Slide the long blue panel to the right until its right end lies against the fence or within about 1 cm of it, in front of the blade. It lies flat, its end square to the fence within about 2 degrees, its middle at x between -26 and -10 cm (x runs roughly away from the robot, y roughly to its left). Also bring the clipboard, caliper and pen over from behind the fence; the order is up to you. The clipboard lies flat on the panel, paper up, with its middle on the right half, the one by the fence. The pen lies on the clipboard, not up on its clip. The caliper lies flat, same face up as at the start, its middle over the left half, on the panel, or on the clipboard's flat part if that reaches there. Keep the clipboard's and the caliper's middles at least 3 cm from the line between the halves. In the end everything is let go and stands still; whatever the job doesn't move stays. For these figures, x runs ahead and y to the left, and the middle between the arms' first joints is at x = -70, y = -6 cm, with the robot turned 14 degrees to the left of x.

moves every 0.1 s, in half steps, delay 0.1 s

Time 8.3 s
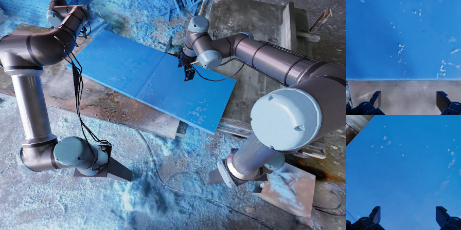C564 R520685397488599505539509408088 L353717495500600500454500411087

R333624378499420484500
R342626367499420484500
R347628356499418484500
R363622357499424486500
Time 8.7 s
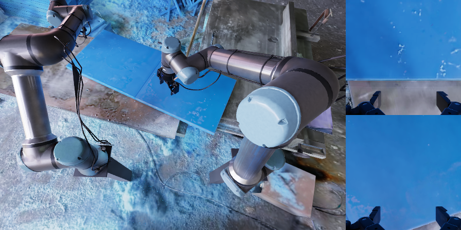C564 R499700383494600501568505427088 L353717495500600500454500411087

R389604373501434488500
R419578403501452492500
R448550436501468494500
R471528462500482498500
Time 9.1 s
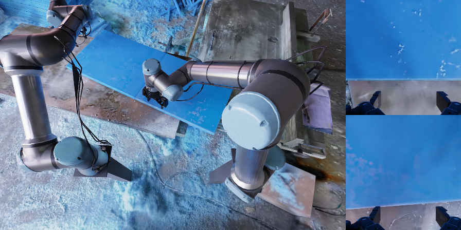C564 R484714366499600500587500451088 L353717495500600500454500411087

R484514481500490498500
R491506493
R496502496
hold
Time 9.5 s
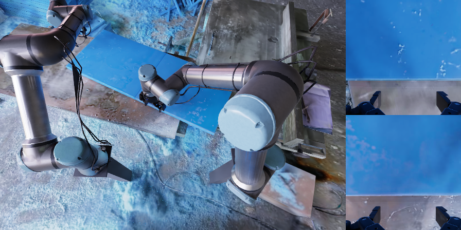C564 R483716364500600500589500454088 L353717495500600500454500411087

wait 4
R498512502 L500512500
R498522502 L498526500
R496532502 L498536502
R496540502 L498548500
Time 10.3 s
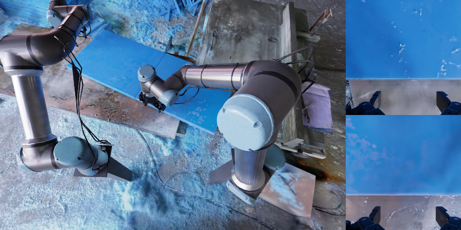C564 R482717364500600500589500455088 L353717496500600501454501411087

R498544500 L498556498
R498546500 L496558498
R498546500 L496556498
R502536504 L500548496
